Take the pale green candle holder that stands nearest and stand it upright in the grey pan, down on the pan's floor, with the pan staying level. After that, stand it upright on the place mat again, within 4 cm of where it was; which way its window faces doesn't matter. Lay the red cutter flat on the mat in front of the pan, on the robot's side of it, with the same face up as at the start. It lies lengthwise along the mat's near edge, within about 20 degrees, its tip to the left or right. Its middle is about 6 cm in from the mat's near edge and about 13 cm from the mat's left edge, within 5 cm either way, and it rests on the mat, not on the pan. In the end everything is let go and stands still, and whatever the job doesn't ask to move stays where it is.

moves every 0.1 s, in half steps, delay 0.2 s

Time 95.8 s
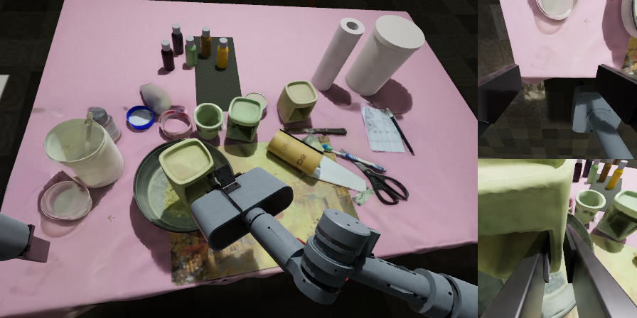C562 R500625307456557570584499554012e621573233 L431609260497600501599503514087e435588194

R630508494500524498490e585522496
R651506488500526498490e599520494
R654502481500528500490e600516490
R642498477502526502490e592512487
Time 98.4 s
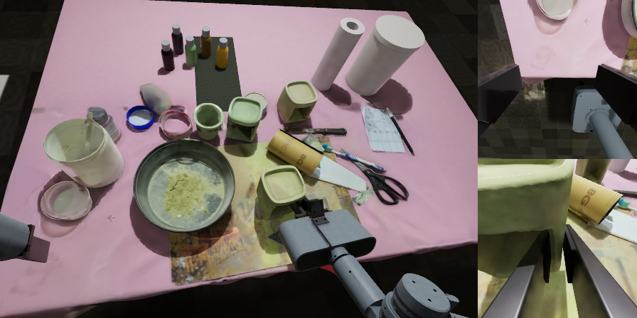C562 R551641301482557580597499523012e651582226 L431609260497600501599503514087e435588194

R500514500
R500510500
R500510500
R500510500
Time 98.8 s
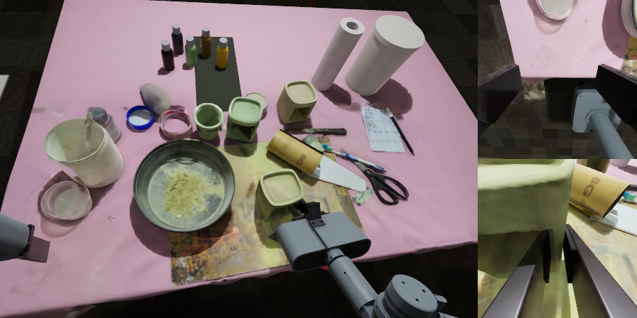C562 R551645301482557580597499523012e651583224 L431609260497600501599503514087e435588194

R500510500
R500506500500500500534
R502502500500500500534
R502502498500500500522
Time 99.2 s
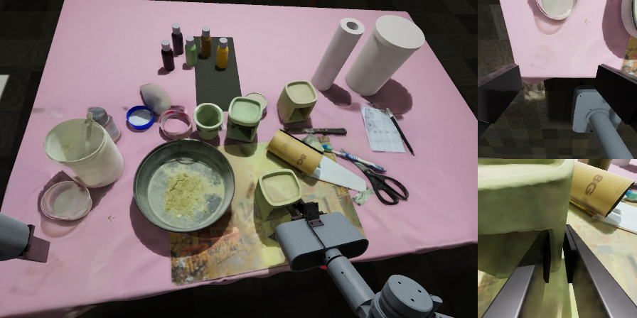C562 R551646301481556580597500523018e650583224 L431609260497600501599503514087e435588194

hold
hold
hold
hold
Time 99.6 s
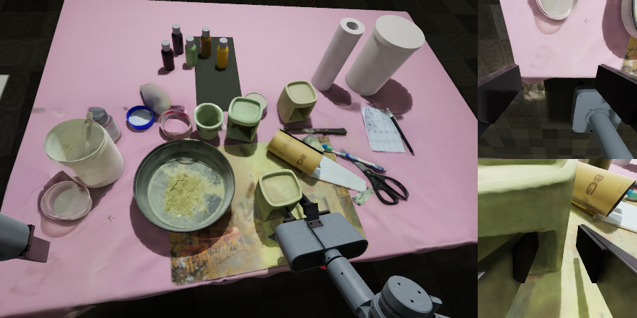C562 R550646301481556581597501523046e650584224 L431609260497600501599503514087e435588194

R503500492
R504498482
R505496478
R505496476
R505492478
R504490480
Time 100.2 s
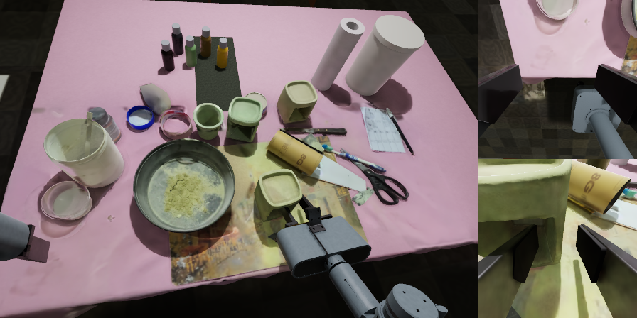C562 R551645298481556581597501523046e651584223 L431609260497600501599503514087e435588194

R504486482
R504484482
R502484482500498498505
R502484482500498498505
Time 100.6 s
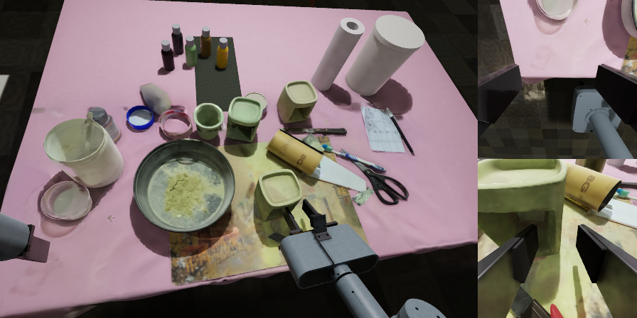C562 R552643294481556581597501522046e653585222 L431609260497600501599503514087e435588194

R504484482
R504486482
R504486482
R504484482
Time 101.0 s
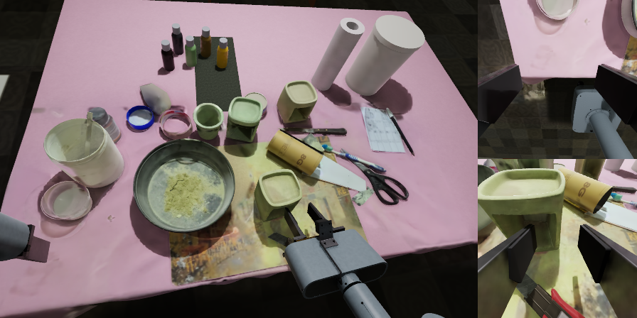C562 R553639290481556581597500523050e655585221 L431609260497600501599503514087e435588194

R502486484500500500505
R502486484500500500505
R501492490
hold
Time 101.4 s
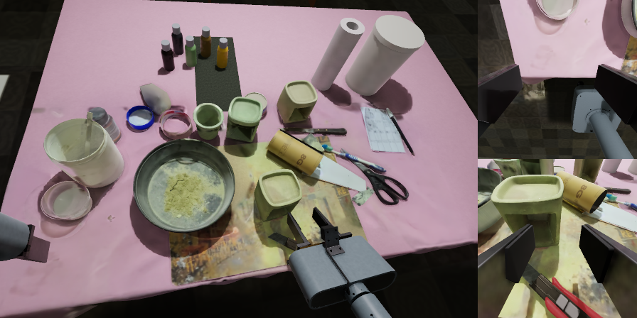C562 R554636287481556581597500523055e656585221 L431609260497600501599503514087e435588194

hold
hold
R507502493495492495500
R512502485489484491500
R516500486487482490500
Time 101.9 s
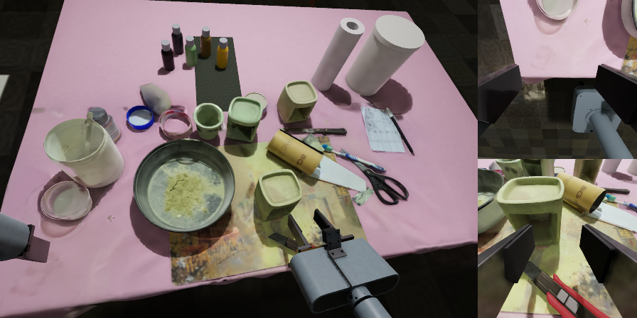C562 R554635285480557580597500524055e657584221 L431609260497600501599503514087e435588194

R516500484485480488500
R518500484485478488500
R518498484485480488500
R518500484487480488500
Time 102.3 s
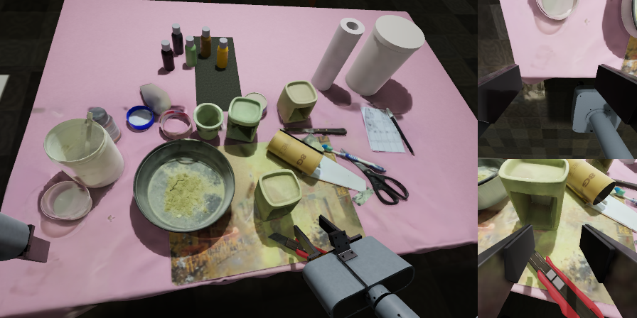C562 R557636281474567570592495539055e665579227 L431609260497600501599503514087e435588194

R516502484485478488500
R518500484486480486500
R516498486487482488500
R509498493493488495500
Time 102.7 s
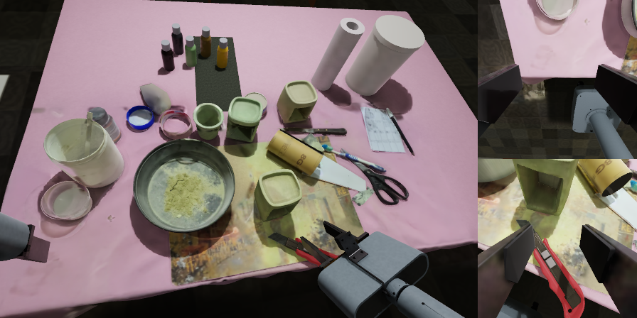C562 R561636277471577557584492554055e671571233 L431609260497600501599503514087e435588194

R509500493491488493500
R514502488487482488500
R509498493491488493500
R509498495491488493500
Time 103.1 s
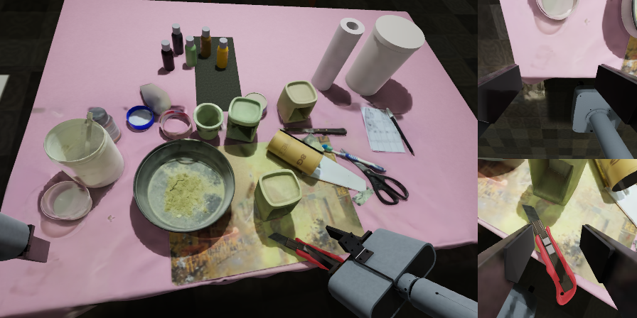C562 R563636273469583546575492565055e674565238 L431609260497600501599503514087e435588194

R509500489489484491500
R509500493491486493500
R507500493491486493505
R509500493491488491505
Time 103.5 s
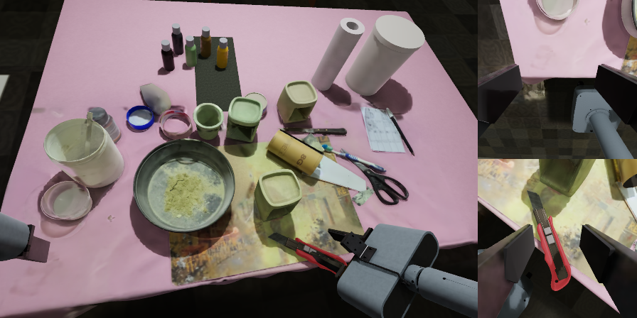C562 R565636271470588536567493574055e675560242 L431609260497600501599503514087e435588194

R507498495493488493500
R507500495493490495500
R504500499496496498500
R502500498496494498500
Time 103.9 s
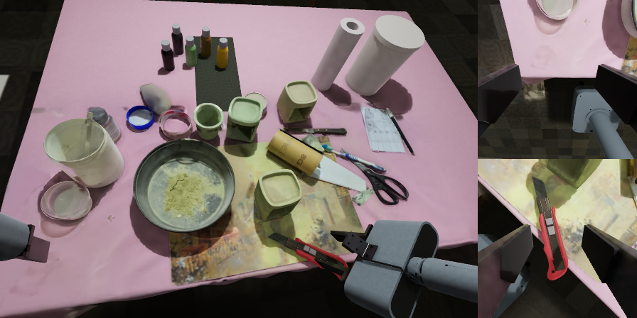C562 R566636269472592527559494580060e675556245 L431609260497600501599503514087e435588194

R503500494495492495500
R504500497495494495500
R504500497495492495500
R504500497497494496500
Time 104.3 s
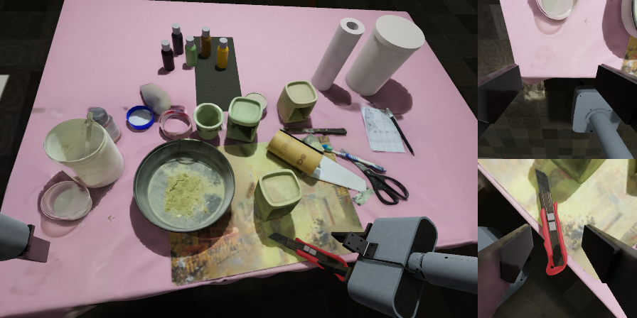C562 R567636269474594522555495583060e675555246 L431609260497600501599503514087e435588194

R502500496496494498500
R502500496496494498500
hold
R500500498498498498500
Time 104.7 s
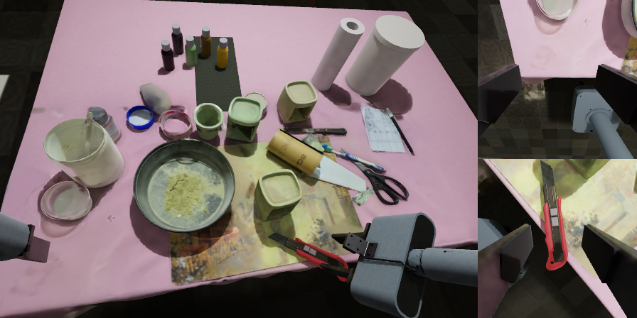C562 R568636268476595518551497586060e674553247 L431609260497600501599503514087e435588194

R502500496496494498500
R502500498496494498500
R504500499496496498500
R502500496496494498500
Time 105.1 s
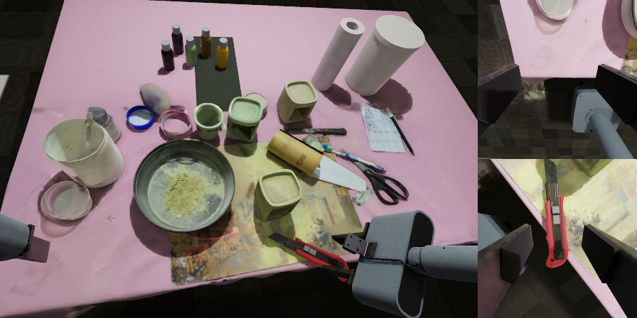C562 R569636267477596515548498588060e673553248 L431609260497600501599503514087e435588194

R502500496497494496500
R502500496497496496500
R502500498496496498500
hold
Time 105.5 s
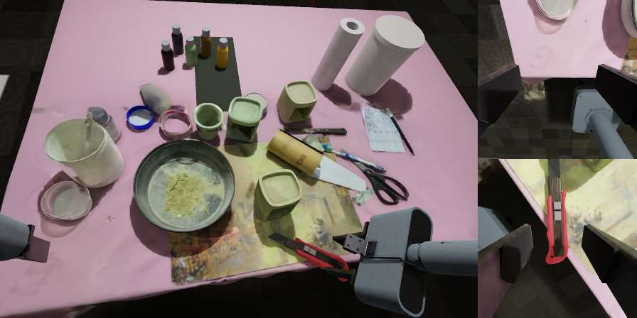C562 R569636266479597511544499590060e673552249 L431609260497600501599503514087e435588194

hold
hold
hold
R496508501
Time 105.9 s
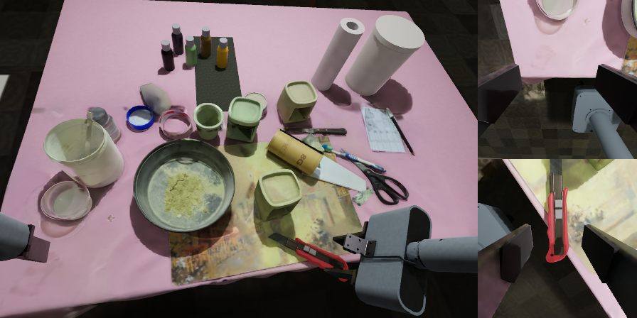C562 R570636266480597510543500590060e672552249 L431609260497600501599503514087e435588194

R494518503
R494522503500498500505
R494522501500498500505
R494524501
R494524503
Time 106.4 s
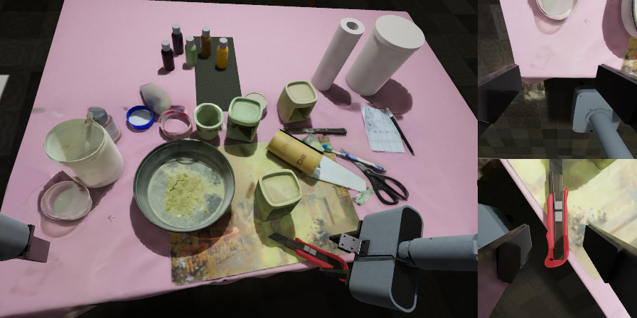C562 R569640267479597510542500591064e671553249 L431609260497600501599503514087e435588194

R494524503
R494524501
R496524500500500500494
R496524501500500500494
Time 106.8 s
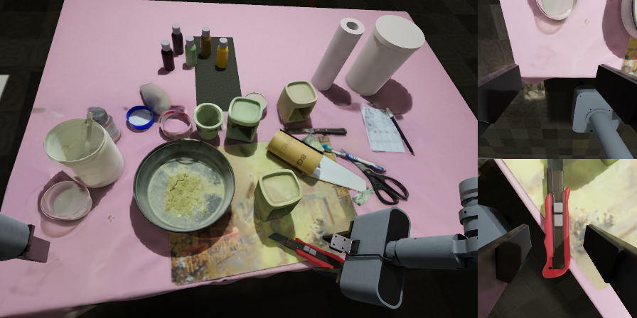C562 R567645268479597510542500591065e669555248 L431609260497600501599503514087e435588194

R498514502
R498510500
R498514500
R498514500
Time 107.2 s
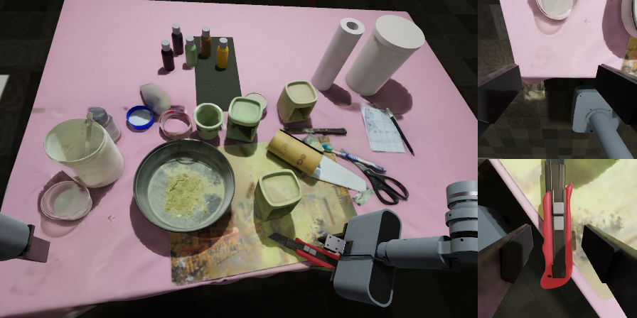C562 R566649268479597510543500591060e667557247 L431609260497600501599503514087e435588194

R498512500
R498508500500500500460
R500502500500500500460
R500500500500500500460
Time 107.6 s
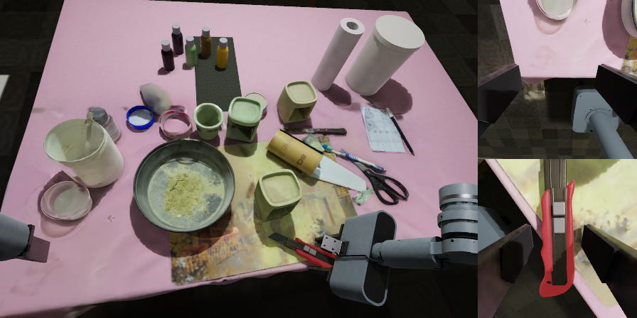C562 R566651268479597510543500590060e667558246 L431609260497600501599503514087e435588194

R500500500500500500460
R500500500500500500460
R500500500500500500460
R500492500
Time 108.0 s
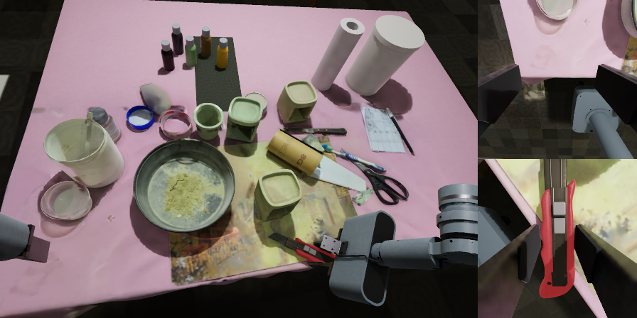C562 R566652268479597510543500590040e666558246 L431609260497600501599503514087e435588194

R500486500
R500482500
R498478500
R500480502
R500480502
R500480500
